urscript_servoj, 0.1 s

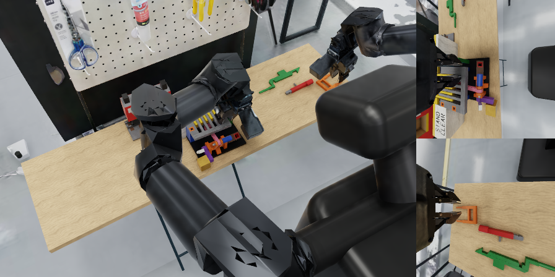R joints -80 -51 113 -67 4 12 59, 516 -469 159, 5 -25 -97, 98 18 0, 22. L joints -77 11 -101 -68 -34 -22 -64, 511 -22 191, 26 0 -97, 0 100 0, 26. Camera -75 335 1080, 50 -26 -83, -45 -89 0
servoj([-1.3916, -0.8941, 1.9684, -1.1734, 0.0624, 0.2052, 1.0286]) # right
rq_move(203) # right
servoj([-1.3440, 0.1894, -1.7584, -1.1875, -0.5849, -0.3913, -1.1143]) # left
rq_move(194) # left

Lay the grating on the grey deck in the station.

rq_move(202) # right
servoj([-1.3549, 0.2318, -1.7419, -1.2444, -0.5589, -0.3941, -1.1282]) # left
